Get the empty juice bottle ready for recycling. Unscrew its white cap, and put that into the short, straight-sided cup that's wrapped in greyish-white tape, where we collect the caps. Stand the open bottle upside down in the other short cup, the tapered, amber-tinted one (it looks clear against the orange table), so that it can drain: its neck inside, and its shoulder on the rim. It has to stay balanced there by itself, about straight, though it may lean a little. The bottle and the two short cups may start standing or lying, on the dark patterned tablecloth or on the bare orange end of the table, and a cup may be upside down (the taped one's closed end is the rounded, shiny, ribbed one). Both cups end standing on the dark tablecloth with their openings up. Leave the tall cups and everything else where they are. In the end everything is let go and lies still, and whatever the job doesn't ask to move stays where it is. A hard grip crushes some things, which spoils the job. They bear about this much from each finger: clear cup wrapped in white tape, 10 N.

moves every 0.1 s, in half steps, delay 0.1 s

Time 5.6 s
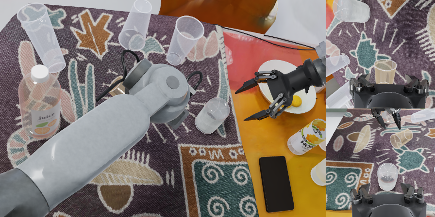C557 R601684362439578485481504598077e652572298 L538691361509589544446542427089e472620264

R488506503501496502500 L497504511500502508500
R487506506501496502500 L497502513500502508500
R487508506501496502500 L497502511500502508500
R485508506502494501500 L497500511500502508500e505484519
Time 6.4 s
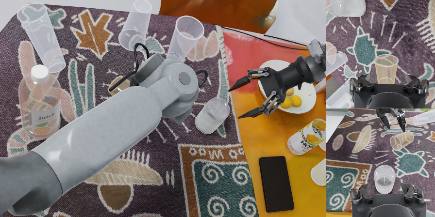C557 R598686364439578484476502597077e647576300 L537692364502590544441537428089e475617269

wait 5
R495508497 L500506506
R489514497499502502500 L499512511
R479528493499500502495 L498524517501498502495
R475538492498500501495 L498532521501498502495
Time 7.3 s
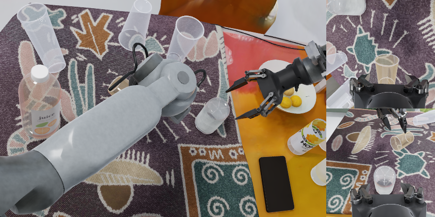C557 R597688363438577484477502597077e646577300 L537694366502590544441537428089e476617269

R468540490500500500495 L496538522500498500495
R467538492 L493542521500498500495
R472538489 L497542518
R474538488 L499540513e522496513
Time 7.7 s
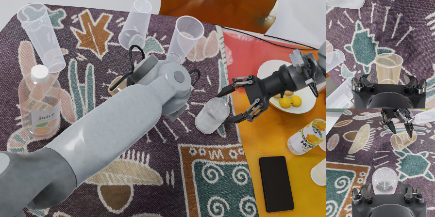C557 R591695362438577484477502597072e642582301 L537701371501589545442538428082e481617271

R479528493 L496532509e515494510
R486520495 L494520510
R494510500500500500495 L499508504501500502495
R498504501500500500495 L502504499500500500495
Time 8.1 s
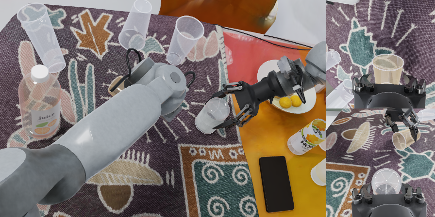C557 R587700361438577483477502597071e639585301 L536706373501589545442537427081e484617272

R500500500500500500495 L502500499500502500495
R498500501500500500495 L502500499500502500495
R498500501500500500495 L500500500500500500495
R500500500500500500495 L500500500500500500495
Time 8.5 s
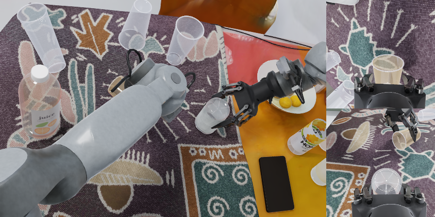C557 R587700361438577483476502597065e639586301 L536706373501589545442537428074e484617272

R500500500500500500495 L500500500500500500495
R500500500500500500495 L500500500500500500495
L500500500500500500495
L500500500500500500495
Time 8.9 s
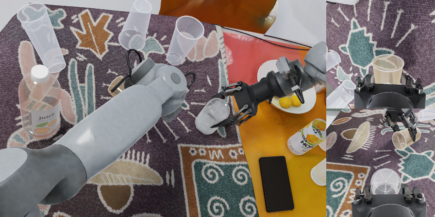C557 R587700361438577483476502597062e639586301 L536706373501589545442537428068e484617272

R500500500500500500507 L500500500500500500495
L500500500500500500495
L500500500500500500495
L500500500500500500495
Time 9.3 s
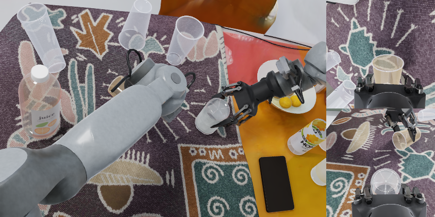C557 R587700361438577483476502597062e639585301 L536706373501589545442537428065e484617272

R500490500 L500492500500500500507
R500480500 L500484500
R503462503 L500466500
R505448503504500499500 L499452502501498498500
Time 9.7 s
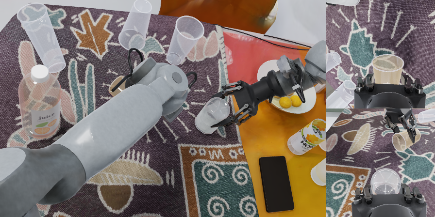C557 R586698360438576483476503597062e641583301 L536704372501590545442536428065e483617272

R504450501512496497500e555444487 L499450498504494493500
R503456497516494498500e557446482 L500456492505492488500e461490494
R496472493525492499500 L499472482503488482500e457502481
R497490488532488495500 L498480478507484479500
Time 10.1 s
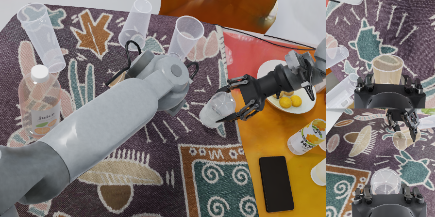C557 R586690360440579489473493596062e650574299 L536696371504588547448542425065e477616270

R498500478531486493500 L500492469507480473500
R497500480531484492500 L499500465505480472500
R499502482532484489500 L497500466505480472500
R495500483532484489500 L497498468507480471500
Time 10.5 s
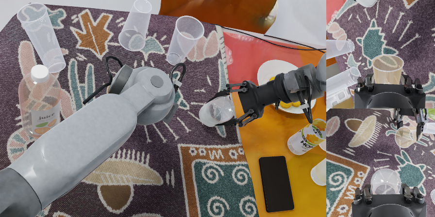C557 R586691358445583502463473589062e658566295 L535694366512585552467553422065e469621262

R494502479530484490500 L497500466504480470500
R495502481532484489500 L497500466502480470500
R496504478532484487500 L495498468502480470500
R494504479529484486500 L495498466502482470500e498538424
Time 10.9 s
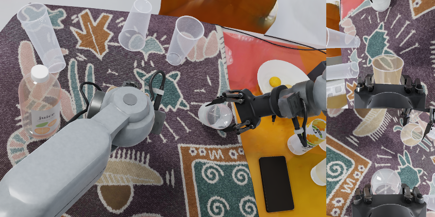C557 R585693355452586517450456575062e662561292 L534693360522579557491560421065e465627249

R492504479529484484500 L493500467502482470500e503538420
R493504481529484484500 L493500467500480469500
R492506477526484482500 L493500467499482467500
R492506479526484481500 L492498469500482469500
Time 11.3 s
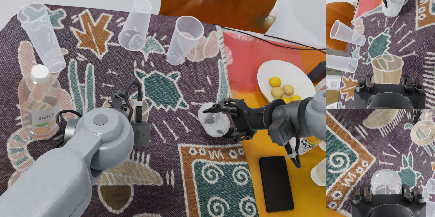C557 R585694353460586532437449558062e663560291 L533693354531573562515560422065e465633235

R488504478528482480500 L489500468498482469500
R488506478528482480500 L493498469497484468500
R489508476525484479500 L489500468497484468500e516518429
R487510475523484477500 L489500468498484469500e518516431
